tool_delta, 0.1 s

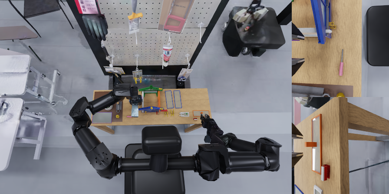R 456 1220 250, 0 71 70, -100 -1 1, 25. L -71 1123 324, -1 100 0, -100 -1 -3, 33. Camera 1354, 0 95 32, 100 0 0

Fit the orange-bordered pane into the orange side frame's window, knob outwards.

R503498506500499499499 L500500500500500500501
